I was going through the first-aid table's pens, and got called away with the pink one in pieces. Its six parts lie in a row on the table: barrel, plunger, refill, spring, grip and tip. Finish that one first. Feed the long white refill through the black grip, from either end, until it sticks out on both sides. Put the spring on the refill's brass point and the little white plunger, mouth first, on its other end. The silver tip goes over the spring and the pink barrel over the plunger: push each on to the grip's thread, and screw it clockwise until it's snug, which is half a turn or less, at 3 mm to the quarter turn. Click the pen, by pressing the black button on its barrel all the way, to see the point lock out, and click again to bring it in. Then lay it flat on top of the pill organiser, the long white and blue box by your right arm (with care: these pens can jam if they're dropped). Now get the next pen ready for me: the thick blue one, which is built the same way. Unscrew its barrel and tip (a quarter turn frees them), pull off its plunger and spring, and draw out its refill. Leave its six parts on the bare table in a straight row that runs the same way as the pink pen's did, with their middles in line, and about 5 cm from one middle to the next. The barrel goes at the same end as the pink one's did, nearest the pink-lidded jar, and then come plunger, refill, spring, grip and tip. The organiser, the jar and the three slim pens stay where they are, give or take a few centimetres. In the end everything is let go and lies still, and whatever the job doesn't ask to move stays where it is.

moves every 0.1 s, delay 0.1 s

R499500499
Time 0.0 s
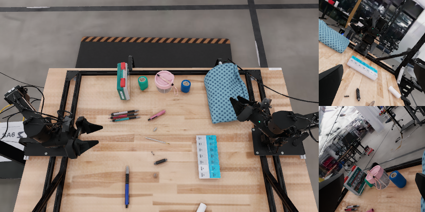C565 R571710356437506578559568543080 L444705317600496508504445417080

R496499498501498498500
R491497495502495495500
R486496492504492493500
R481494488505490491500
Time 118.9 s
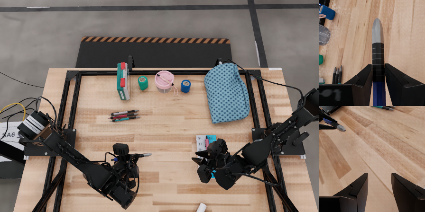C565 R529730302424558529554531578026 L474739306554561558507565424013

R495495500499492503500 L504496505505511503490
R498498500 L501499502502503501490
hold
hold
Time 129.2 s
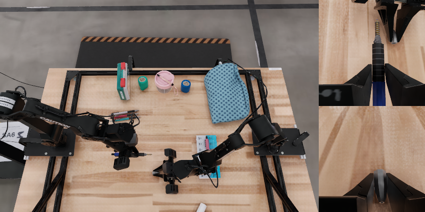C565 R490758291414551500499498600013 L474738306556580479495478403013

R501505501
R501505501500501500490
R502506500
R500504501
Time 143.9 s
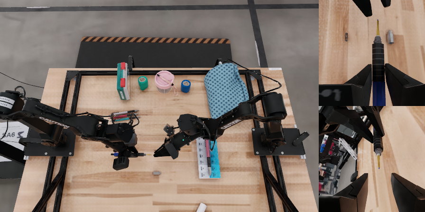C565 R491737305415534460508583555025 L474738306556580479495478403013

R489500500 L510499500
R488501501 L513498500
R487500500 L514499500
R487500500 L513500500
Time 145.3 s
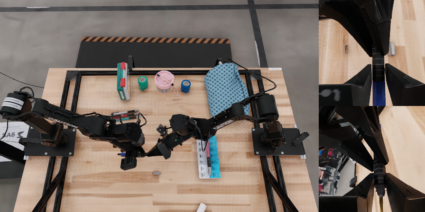C565 R484737305415534460508583555013 L480738306556580480496478403024

hold
hold
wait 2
L497500501507499496500
L494501501514498493500
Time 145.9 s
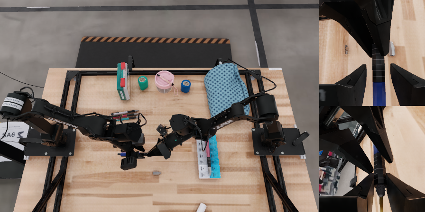C565 R484737305415534460507583555013 L480738305557580481495480402025

L493501502518497491500
L494500501519498490500
L494501500518499490500
L494500500517499491500
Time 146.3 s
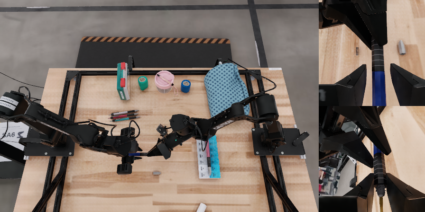C565 R484737305415534460507583555013 L477739306568573502496507400025

L496500501511499494500
L496500501510500495500
L495501501511501495500
L495500501512501494500
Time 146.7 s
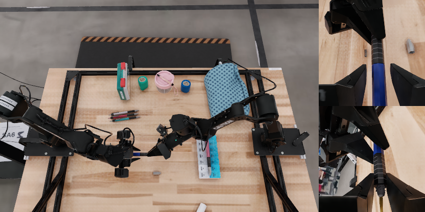C565 R484737305415534460508583555013 L475739306574566514497524403025

L498499501507500496500
L498500501507500497500
L497501499508501496500
L497501500508501495500
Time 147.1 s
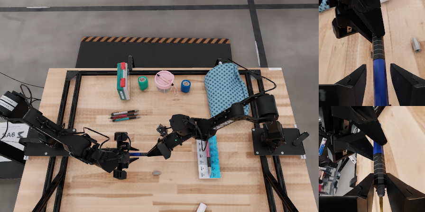C565 R484737305415534460508583555013 L474738306578559520497535406025

L497501500508501496500
L498499500506501497500
L498500500506501498500
L498501500506501498500
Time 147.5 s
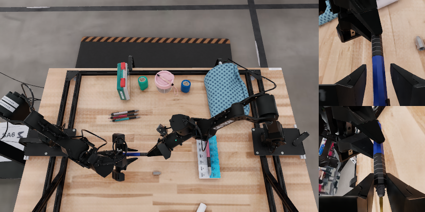C565 R484737305415534460508583555013 L474738307581554524498543410025

L497501500506501497500
L497501501506500497500
L498500500506501497500
L498500500506501498500
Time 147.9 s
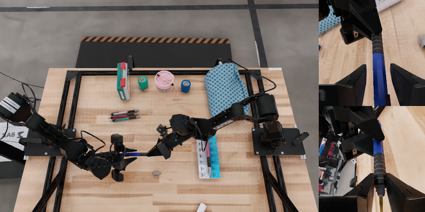C565 R484737305415534460507583555013 L473738307583548527499551414025

L498500500504501498500
L499501500502500499475
L500500500501500500475
L500500500500500500486
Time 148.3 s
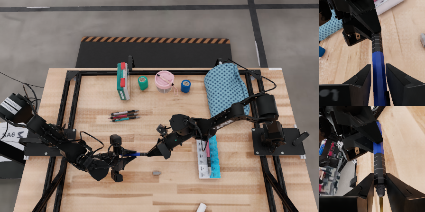C565 R484737306415534460508583555013 L472738307584545528499554416013

L500500500500500500488
L500500500500500500488
L500500500500500500488
R500499500508500500490 L500500500494500500490
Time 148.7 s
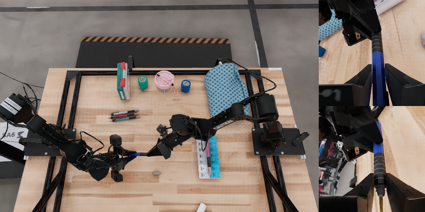C565 R484737306415534460508583555013 L472738307585545528499554416013

R500500500515500499490 L500500500488501501490
R500501499519499499490 L499501500484501501490
R500501500519499499490 L499500499484501500490
R500499500519499500490 L500500499484501500490
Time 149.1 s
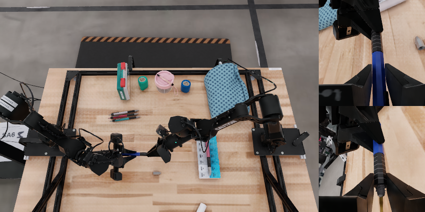C565 R484737306416543468507568573013 L472738307584550519498538407013

R501500500519500500490 L500500499484502501490
R501501500519499499490 L500500500484501501490
R500499500518499499490 L499500500485501500490
R500499501519499499490 L499500499485501500490
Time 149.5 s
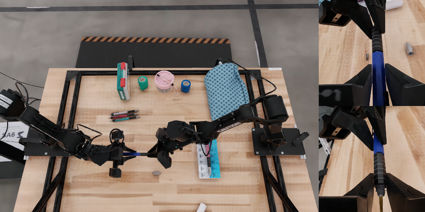C565 R485737306417551478506547588013 L472738306584554506497516401013

R500500500519500500490 L499501500484502501490
R500500500519500500490 L499501500484502501490
R501501500519499499490 L499501499484501501490
R500499500518499499490 L500500499485501500490
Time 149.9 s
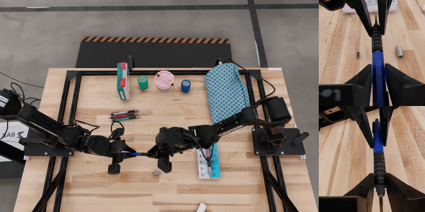C565 R485738306417555491504522597013 L472739306583555493495494400013

R500498500518499500490 L500500499484501500490
R500499500519499500490 L499501499484501501490
R500500501519499499490 L499500500484501501490
R500500500512500499490 L499500499491501500490
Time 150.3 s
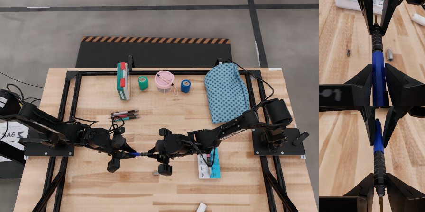C565 R485737306418557504502496600013 L472738306583552481495472404013

R500499500504500500490
hold
hold
hold
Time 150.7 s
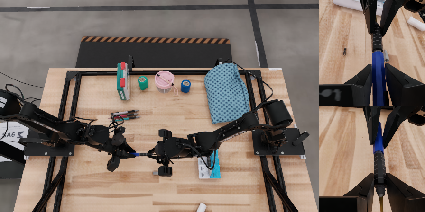C565 R485737306418557505501492600013 L472738306583551479495470405013

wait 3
R501501500500500500509
R502500500
R503500500
R503500501
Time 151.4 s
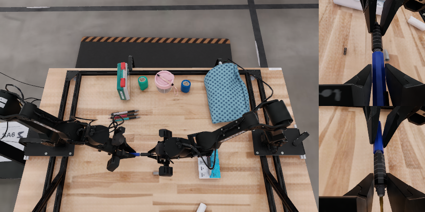C565 R485737306418557505501492600013 L472739306583552479495470405013

R503500499
R502501500
R502499500
R502499500
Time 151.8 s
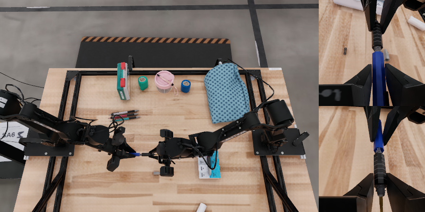C565 R486737306418557505501492600013 L472739306583552479495470405013

R502499500
R502499500
R502499500
hold
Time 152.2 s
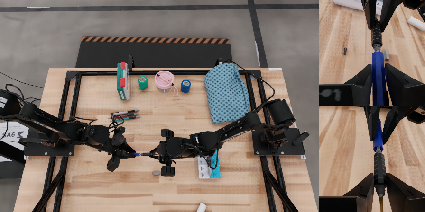C565 R487737306418557505501492600013 L472739306583552479495470405013

hold
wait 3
L500500500500499501490
L500500500500498502490
hold
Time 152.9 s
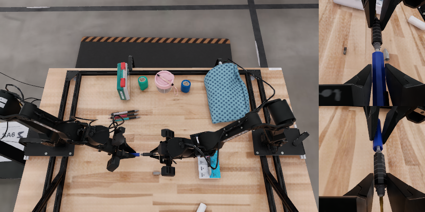C565 R487737306418556505501492600013 L471739306583553480496470405013

hold
R505501500 L496500500
R508501499 L492501500
R509499499 L491501500
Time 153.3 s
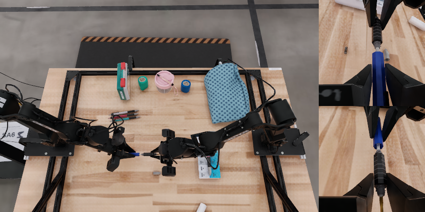C565 R489737306418557505501492600013 L470738306583553480496470405013

R509499499 L491501501
R505498500 L494501500
R505499501 L494501500
R506500501 L494500500
